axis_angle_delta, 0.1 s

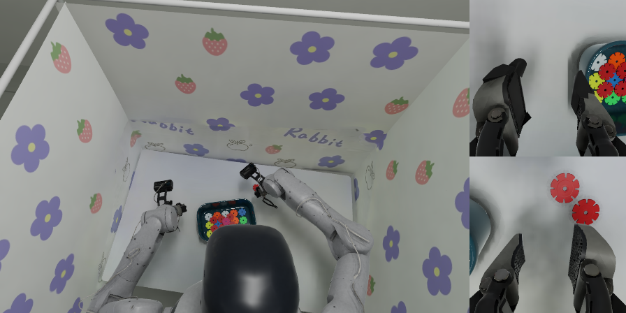R 522 -86 81, 22 22 -95, 73 -69 1, 40. L 401 251 160, 45 -3 -89, 18 -98 12, 37. Camera 60 16 1337, 44 1 -90, 5 -100 1

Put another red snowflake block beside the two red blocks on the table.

right position: -3.7 3.5 3.0; rotation: -0.52 0.38 0.77 3.8; gripper: 4.0
left position: 0.0 0.0 0.0; gripper: 3.8
